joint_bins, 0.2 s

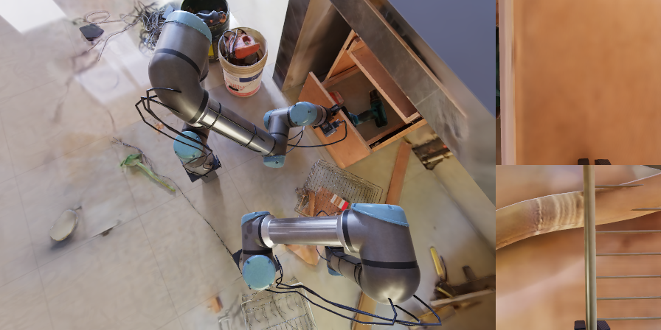R joints 61 -45 131 -176 -90 29, 440 -368 108, 0 0 -100, 85 53 0, 8. L joints 49 -82 125 -170 -63 -120, 595 82 495, 71 -3 -71, -71 3 -71, 6. Camera 44 -105 1309, 15 22 -96, 85 -52 1

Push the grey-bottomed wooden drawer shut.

128 128 128 128 128 128 1 130 131 123 129 127 130 19
